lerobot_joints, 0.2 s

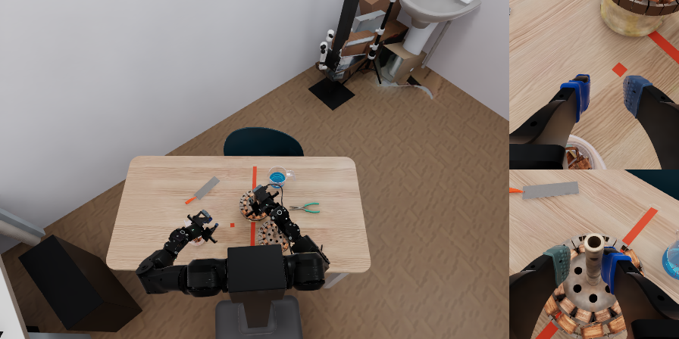R joints 22 21 -34 88 23 3 -28, 362 -7 174, 68 47 -57, 57 -82 0, 28. L joints -21 -60 56 80 -44 -22 -6, 282 174 120, 54 -57 -62, -72 -70 0, 31. Camera -161 -8 1370, 48 -1 -88, -6 -100 -2
{"right_j1.pos": 21.9, "right_j2.pos": 21.1, "right_j3.pos": -34.5, "right_j4.pos": 88.1, "right_j5.pos": 22.9, "right_j6.pos": 2.6, "right_j7.pos": -27.8, "right_grip.pos": 30, "left_j1.pos": -20.5, "left_j2.pos": -60.0, "left_j3.pos": 56.1, "left_j4.pos": 79.9, "left_j5.pos": -44.1, "left_j6.pos": -21.9, "left_j7.pos": -6.1, "left_grip.pos": 32}

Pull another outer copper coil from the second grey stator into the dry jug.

{"right_j1.pos": 22.7, "right_j2.pos": 22.1, "right_j3.pos": -34.4, "right_j4.pos": 87.7, "right_j5.pos": 23.7, "right_j6.pos": 4.1, "right_j7.pos": -27.8, "right_grip.pos": 0, "left_j1.pos": -24.3, "left_j2.pos": -53.8, "left_j3.pos": 56.9, "left_j4.pos": 79.9, "left_j5.pos": -42.4, "left_j6.pos": -21.4, "left_j7.pos": -1.7, "left_grip.pos": 32}
